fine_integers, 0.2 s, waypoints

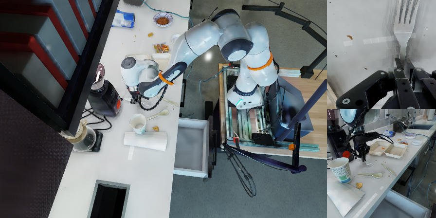R 627 145 29, 0 0 -100, 16 99 0, 10. Camera 407 732 1114, 5 -45 -89, -100 -9 -1
62652,14465,2901,-2507,-31314,-49,1017

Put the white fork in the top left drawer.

59240,14721,4619,-4354,-31120,-18,12
